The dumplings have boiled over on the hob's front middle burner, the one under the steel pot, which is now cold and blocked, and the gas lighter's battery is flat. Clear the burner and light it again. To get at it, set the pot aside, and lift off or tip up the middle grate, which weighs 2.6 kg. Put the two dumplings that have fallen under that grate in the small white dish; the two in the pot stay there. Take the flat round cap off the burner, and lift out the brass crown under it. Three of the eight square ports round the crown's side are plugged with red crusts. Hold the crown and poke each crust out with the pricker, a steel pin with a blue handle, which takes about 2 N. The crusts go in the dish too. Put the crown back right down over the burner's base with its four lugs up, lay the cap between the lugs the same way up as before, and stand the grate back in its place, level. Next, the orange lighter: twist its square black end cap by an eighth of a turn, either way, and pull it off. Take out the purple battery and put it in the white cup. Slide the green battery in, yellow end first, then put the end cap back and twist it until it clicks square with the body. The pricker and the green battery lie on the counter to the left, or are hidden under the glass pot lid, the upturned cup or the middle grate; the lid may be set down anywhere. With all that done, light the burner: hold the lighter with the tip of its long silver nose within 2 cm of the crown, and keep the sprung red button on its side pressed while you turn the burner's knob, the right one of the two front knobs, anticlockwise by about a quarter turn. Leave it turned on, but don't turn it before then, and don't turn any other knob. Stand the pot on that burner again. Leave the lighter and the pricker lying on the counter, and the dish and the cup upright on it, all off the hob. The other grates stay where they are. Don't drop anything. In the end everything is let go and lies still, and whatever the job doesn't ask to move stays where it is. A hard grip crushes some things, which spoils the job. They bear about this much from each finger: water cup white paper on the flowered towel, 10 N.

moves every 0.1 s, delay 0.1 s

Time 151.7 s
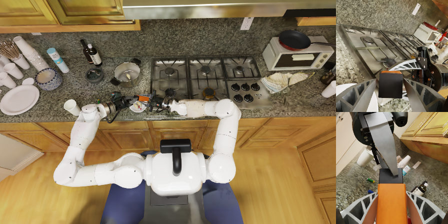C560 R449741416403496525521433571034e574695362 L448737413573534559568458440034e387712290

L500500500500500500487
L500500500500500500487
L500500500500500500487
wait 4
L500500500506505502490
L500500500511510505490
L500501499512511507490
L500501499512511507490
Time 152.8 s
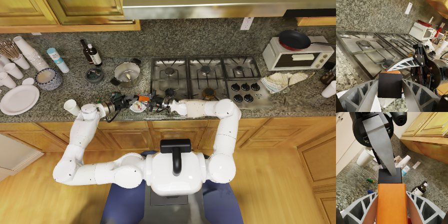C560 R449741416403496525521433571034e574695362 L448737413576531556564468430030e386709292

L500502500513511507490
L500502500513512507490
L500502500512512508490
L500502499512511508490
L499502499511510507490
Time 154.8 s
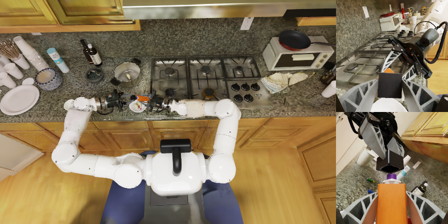C560 R449741416403496525521433571034e574696362 L444733409588530537533518407030e388696305

L498498501
L499498501
L499498501
L499498501
hold
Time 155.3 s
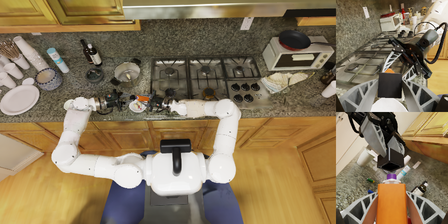C560 R449741416403496525521433571034e574696362 L443733410588530537533519407030e387697304

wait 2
L492497494500500502490
L485494488499500504490
L483509482496501511490
L484527478492502518490
L482539483490502522490
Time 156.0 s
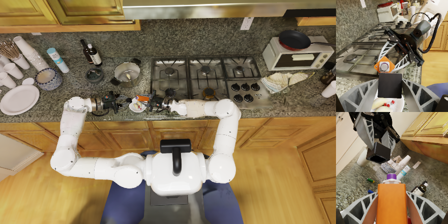C560 R449741416403496525521433571034e574696362 L437737404583544534530517406030e387698301

L479543491490502524490
L476546500488503526490
L473547506487503526490
L469547515488502527490
L467546521488501526490
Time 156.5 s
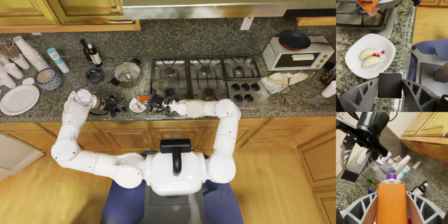C560 R449741416403496525521433571034e574696362 L424759403556580519521508403030e390689311

L473538523490501520490
L479531523493501515490
L488525514496501508490
L497521506
L499517500
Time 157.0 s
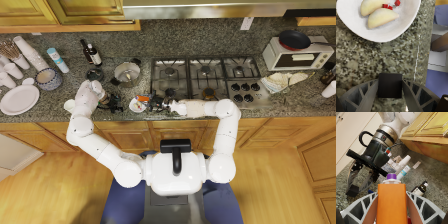C560 R449741416403496525521433571034e574696362 L414774412533594507518501402030e401683331

L501511500
L501505500
L501502500
hold
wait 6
L500501499500500500515
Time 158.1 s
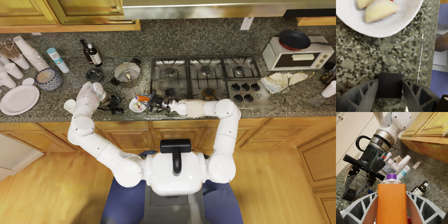C560 R449741416403496525521433571034e574696362 L414778412533594507518501402030e401684332

L500501499500500500515
L500501499500500500512
hold
hold
hold
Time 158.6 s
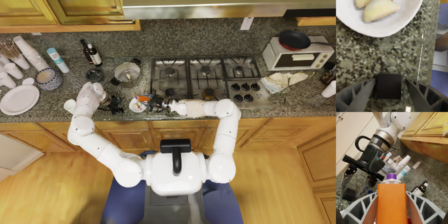C560 R449741416403496525521433571034e574696362 L414778412533594507518501402044e401684331

hold
L500486500
L501472499501499499500
L510470492505492493500
L518477482508485487500
L523482478509482482500
L526480481510482480500
